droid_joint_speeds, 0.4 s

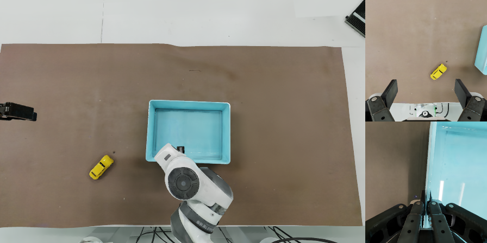R joints 12 10 33 -122 -12 134 -39, 413 4 77, 8 2 -100, 100 4 8, 5. L joints -4 -5 1 -92 0 89 0, 533 412 374, 1 0 -100, 1 -100 0, 87. Camera 454 4 867, 15 -1 -99, 1 -100 1

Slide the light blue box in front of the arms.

[0.03, 0.08, -0.01, 0.02, -0.08, 0.05, 0.04, 1.00, 0.00, 0.00, 0.00, 0.00, 0.00, 0.00, 0.00, 0.01]
